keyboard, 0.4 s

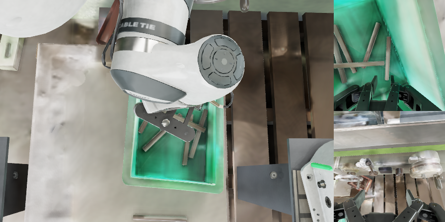R 486 342 345, -2 87 49, 100 4 -4, 89. L 37 742 175, -16 98 10, -88 -19 43, 34. Camera 809, 5 98 18, 100 -5 0

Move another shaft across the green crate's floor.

L> a2 f2 w5 e1
